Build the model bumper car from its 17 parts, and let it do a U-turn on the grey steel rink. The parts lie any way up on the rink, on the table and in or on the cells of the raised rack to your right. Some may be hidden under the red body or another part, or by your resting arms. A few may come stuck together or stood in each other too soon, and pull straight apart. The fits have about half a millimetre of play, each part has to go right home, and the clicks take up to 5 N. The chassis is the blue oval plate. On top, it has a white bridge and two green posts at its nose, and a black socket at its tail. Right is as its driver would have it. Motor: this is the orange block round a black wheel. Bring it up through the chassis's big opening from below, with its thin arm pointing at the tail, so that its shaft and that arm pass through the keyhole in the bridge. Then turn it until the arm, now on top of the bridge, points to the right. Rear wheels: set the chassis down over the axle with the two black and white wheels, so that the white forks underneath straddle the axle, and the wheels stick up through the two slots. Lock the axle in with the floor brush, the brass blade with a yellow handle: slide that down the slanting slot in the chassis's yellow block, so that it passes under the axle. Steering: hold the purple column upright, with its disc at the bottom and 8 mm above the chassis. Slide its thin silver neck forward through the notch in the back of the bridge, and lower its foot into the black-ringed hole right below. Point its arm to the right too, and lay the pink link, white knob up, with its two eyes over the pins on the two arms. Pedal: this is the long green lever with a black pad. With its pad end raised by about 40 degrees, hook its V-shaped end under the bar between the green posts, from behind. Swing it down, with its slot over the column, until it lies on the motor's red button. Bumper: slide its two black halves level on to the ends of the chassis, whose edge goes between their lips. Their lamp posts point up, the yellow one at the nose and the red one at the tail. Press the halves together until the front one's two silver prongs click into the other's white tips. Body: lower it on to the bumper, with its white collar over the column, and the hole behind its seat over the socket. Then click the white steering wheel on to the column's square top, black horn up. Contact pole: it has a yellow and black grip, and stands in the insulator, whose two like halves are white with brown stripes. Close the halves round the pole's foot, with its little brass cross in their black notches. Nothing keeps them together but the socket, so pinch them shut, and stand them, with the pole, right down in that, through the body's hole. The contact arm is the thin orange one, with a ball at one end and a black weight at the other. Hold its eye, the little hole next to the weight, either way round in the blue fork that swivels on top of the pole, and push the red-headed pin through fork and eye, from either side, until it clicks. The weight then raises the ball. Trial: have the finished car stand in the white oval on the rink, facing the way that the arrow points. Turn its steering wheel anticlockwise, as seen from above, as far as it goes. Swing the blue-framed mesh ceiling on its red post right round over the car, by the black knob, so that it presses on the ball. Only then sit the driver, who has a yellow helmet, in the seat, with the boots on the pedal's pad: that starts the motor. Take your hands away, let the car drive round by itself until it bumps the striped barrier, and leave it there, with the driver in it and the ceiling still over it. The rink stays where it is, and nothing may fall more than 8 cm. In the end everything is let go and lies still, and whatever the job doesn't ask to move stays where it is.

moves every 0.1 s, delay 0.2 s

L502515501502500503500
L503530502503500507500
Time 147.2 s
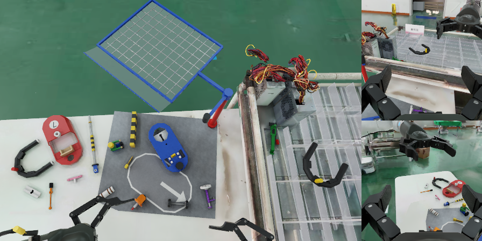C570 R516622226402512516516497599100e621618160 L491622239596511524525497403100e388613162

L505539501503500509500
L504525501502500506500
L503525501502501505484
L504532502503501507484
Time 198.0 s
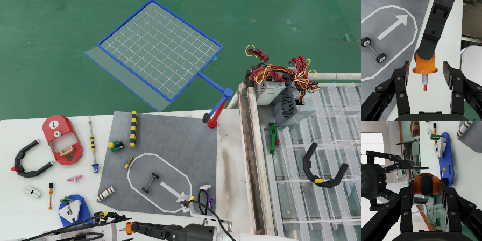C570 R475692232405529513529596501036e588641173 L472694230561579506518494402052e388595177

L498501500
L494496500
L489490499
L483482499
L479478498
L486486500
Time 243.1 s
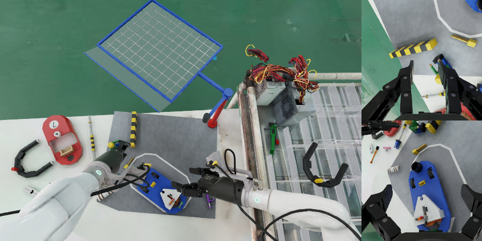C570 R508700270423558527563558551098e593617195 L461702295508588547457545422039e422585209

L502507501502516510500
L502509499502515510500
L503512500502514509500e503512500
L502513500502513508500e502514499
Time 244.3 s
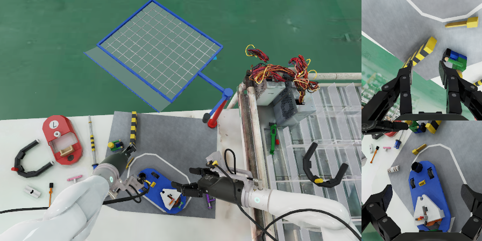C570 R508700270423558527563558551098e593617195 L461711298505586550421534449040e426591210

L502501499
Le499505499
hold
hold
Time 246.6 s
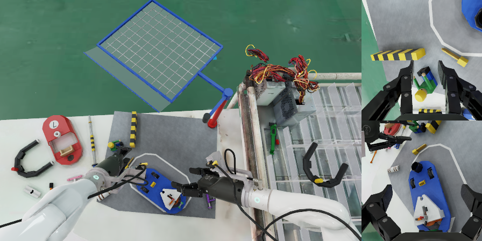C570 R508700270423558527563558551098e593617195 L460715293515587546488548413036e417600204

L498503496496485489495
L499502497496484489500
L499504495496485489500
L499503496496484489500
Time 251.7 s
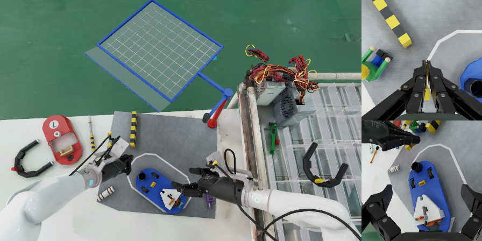C570 R508700270423558527563558551098e593617195 L463723291530587539582497443002e422609203

L498500500
L498500500
L498500500
L498500500
L498500500
L498500500
L498500500
R512491499497501499490 L500498498498496499499
R524482499495502498490 L503496495496492496499
R531477501495502498493 L505493495496491495499
R520486500497501498500 L502496497497494497499
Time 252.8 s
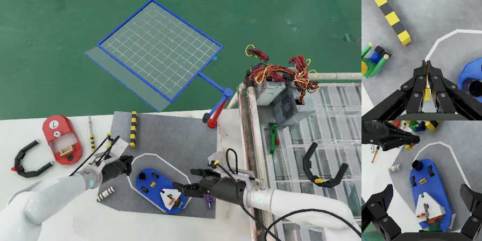C570 R512696270424560526564560548091e595614195 L463723290530588538585493448002e421609203

R516484497496502498484 L502496497497495498499
R518477493493503497484 L504495495496491496499
R524472496494503497488 L507493494495491495499
R515470491492504496482 L504494494495490496499
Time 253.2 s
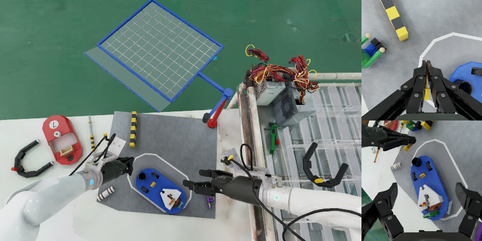C570 R520688269427564524567562540076e602606194 L466721288531588536590485460002e420607203

R506470486489505495485 L505492495495488495499
R502471489492503495489 L505494495496492496499
R490482489492505495483 L503494496495491496499
R476491486490506494485 L506493494494488495499
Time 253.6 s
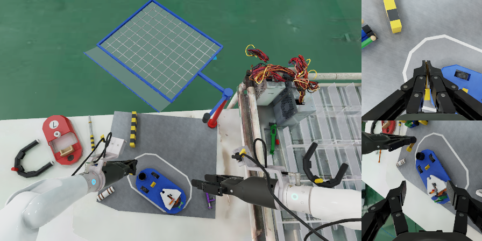C570 R524676264432570519573564526060e607595194 L468719285532588534594476475002e419605203

R474494488493503495490 L507493495495490496499
R472501494495502496493 L505494494496492496498
R470511495495503497495 L503495495495491496498
R464514494495502497500 L504494494494490496498
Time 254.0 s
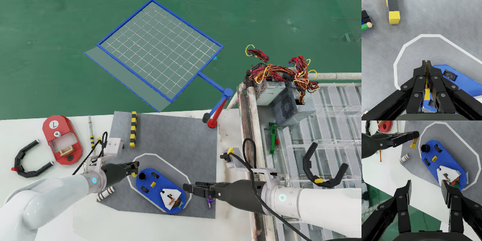C570 R514674260438577515578561511044e604589198 L470716283533589532594468492003e418603203

R469516498497502498500 L508492494494487495498
R472518500498501498500 L511491491493486494498
R486513500 L508491491492486495498
R494505499 L507491492492485495498
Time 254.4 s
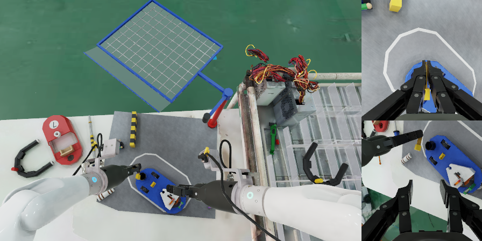C570 R502680259440579513580560505041e597588202 L474713280534589530591461513002e418601204

L511490491492485495498
L510491490492485495498
L509491492493485495498
L509491491493485495498
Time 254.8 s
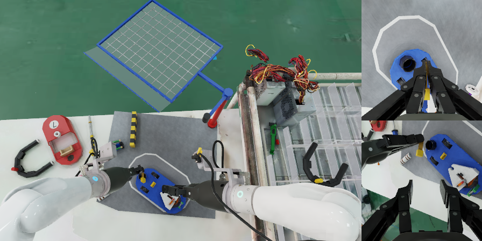C570 R501681259441580512580559504041e595589204 L477710276534590526581458540002e418598205

L507491491492485496498
L507491492492485496498
L510491491492484496498
L512491490492485496498
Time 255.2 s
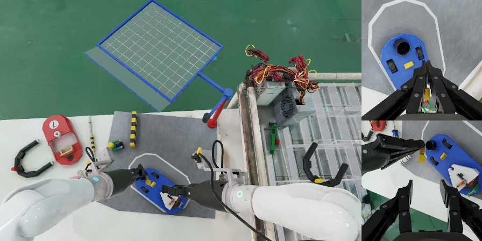C570 R501681259441580513581559505041e595589204 L480706273534591524566459563002e418595206

L511490491492485496498
L511490491492484496498
L511491490493485496498
L511490491493484496498
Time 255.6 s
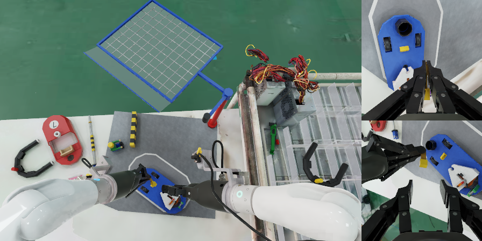C570 R501681259441580513581559505041e595589204 L484703269534592520546464581002e420589208

L507489495494481497498e536423515
L502489498494479498498e536440510
L495490503495481499498e529459506
L498493504497490500498
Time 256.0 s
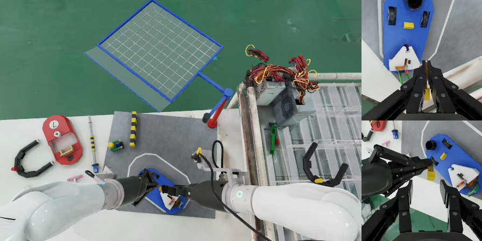C570 R501681259441580513581559505041e595589204 L489700264535592518529471591003e427572211

L505497498497494499498
L505497496497493499498
L505495496497493498498
L506495496496493498498
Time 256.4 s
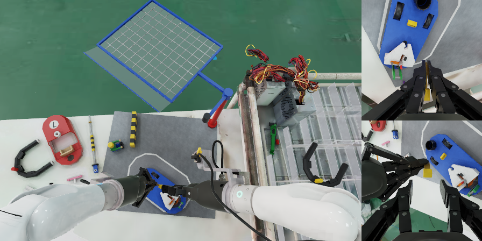C570 R501681259441580513581559505041e595589204 L489698264534592518516475596003e434563212

L503497498497494499498
L502498499
hold
hold
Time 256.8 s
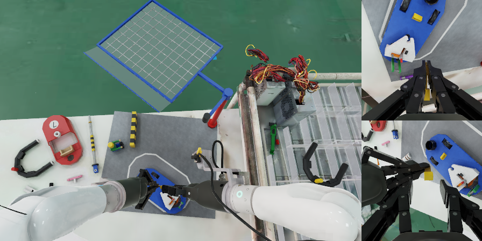C570 R501681259441580513581559505041e595589204 L490697263534592517508479597003e436561212

hold
hold
R497508501500499500491
R495514501499499500491
R493513500498500500494
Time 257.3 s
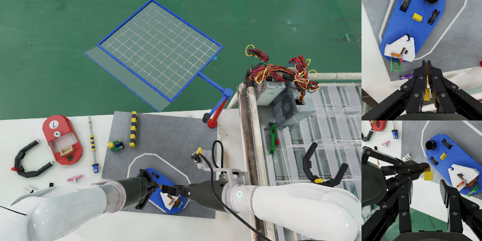C570 R501683260441580512581559505039e594590204 L490697263534592517508479597003e437560212

R492508500
R492506499
R494505500
R495505501
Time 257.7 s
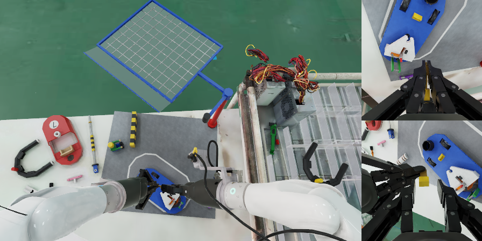C570 R498687260441580511581559504033e590592205 L490697263534592517508479597003e437560212

R496504501
R497502500
R497502501
R497503500
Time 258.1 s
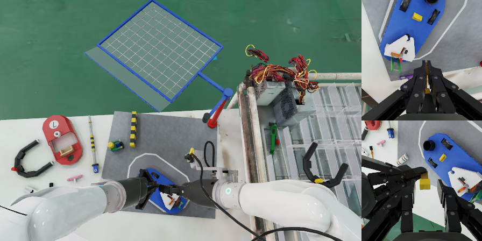C570 R497689260441580511581559504033e589594206 L490697263534592517508479597003e437560212

R497503500
R498502500500500500467
R499501500500500500467
R500500500500500500479
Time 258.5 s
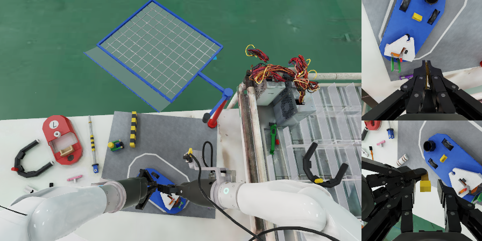C570 R496690260441580511581559504022e588594206 L490697263534592517508479597003e437560212

R501500500500500500486
R501500500500500500486
R501500500500500500486
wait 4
L500500501500500500516
L500500501500500500516
L500500500500500500513
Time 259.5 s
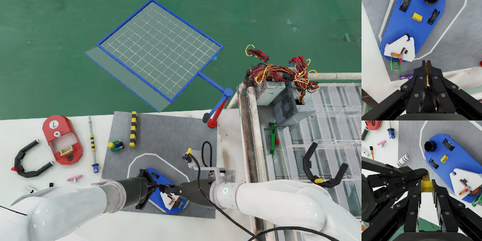C570 R496690260441580511581559505015e588595206 L490697263534592517508479597004e437560212

hold
hold
hold
hold
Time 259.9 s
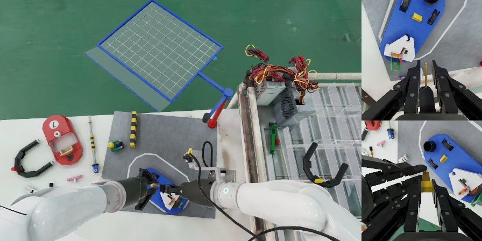C570 R496690260441580511581559505015e588595206 L490697263534592517508479597017e436559212

L498493499
L496487498
L491478497
L488474495
L491482497e500481493
L496495499e504491498
